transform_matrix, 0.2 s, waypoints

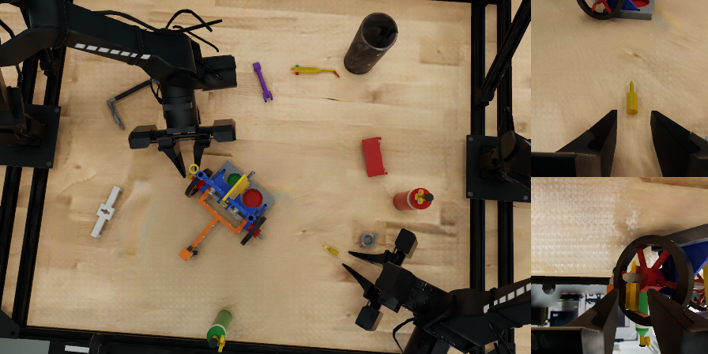R 61 -128 54, 86 13 -50, -15 99 -1, 20. L 207 188 26, -36 -80 -49, -90 43 -4, 22. Camera 148 21 756, -12 -1 -99, -7 100 0
right matrix: -0.494 -0.151 0.856 0.061 -0.082 0.988 0.127 -0.128 -0.865 -0.008 -0.501 0.054; gripper: 0.020
left matrix: -0.237 -0.903 -0.357 0.207 -0.428 0.427 -0.796 0.188 0.872 -0.036 -0.488 0.026; gripper: 0.022

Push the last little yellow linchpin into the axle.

right matrix: -0.493 -0.152 0.856 0.061 -0.082 0.988 0.128 -0.129 -0.866 -0.007 -0.500 0.055; gripper: 0.021
left matrix: -0.230 -0.905 -0.359 0.203 -0.430 0.425 -0.796 0.179 0.873 -0.029 -0.487 0.020; gripper: 0.021
